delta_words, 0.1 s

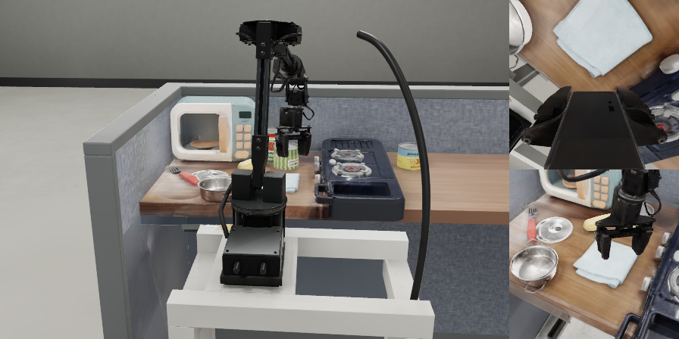R 82 383 1222, -4 98 -20, 77 16 62, 50. Camera 473, 0 33 94, 100 1 0

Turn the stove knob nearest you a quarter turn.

R right 23 down 5 away 5 tipnear 3 ccw 16 tipleft 3
